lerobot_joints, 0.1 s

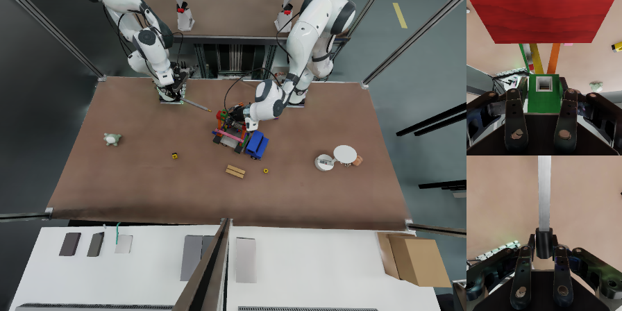R joints 39 -47 -1 -159 -1 114 -26, 239 -339 285, 1 0 -100, 91 -41 1, 24. L joints -60 13 20 -111 -63 121 -71, 384 -18 282, -29 -64 -71, 91 -42 0, 40. Camera 877 25 1053, -31 0 -95, -2 100 0
{"right_j1.pos": 38.6, "right_j2.pos": -47.1, "right_j3.pos": -0.7, "right_j4.pos": -159.4, "right_j5.pos": -1.1, "right_j6.pos": 113.7, "right_j7.pos": -26.4, "right_grip.pos": 29, "left_j1.pos": -60.0, "left_j2.pos": 13.2, "left_j3.pos": 20.2, "left_j4.pos": -111.4, "left_j5.pos": -62.5, "left_j6.pos": 121.2, "left_j7.pos": -70.6, "left_grip.pos": 47}

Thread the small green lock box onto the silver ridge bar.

{"right_j1.pos": 39.1, "right_j2.pos": -43.2, "right_j3.pos": 0.4, "right_j4.pos": -157.7, "right_j5.pos": -0.2, "right_j6.pos": 116.5, "right_j7.pos": -25.0, "right_grip.pos": 0, "left_j1.pos": -60.0, "left_j2.pos": 13.2, "left_j3.pos": 20.1, "left_j4.pos": -111.4, "left_j5.pos": -62.6, "left_j6.pos": 121.2, "left_j7.pos": -70.6, "left_grip.pos": 0}
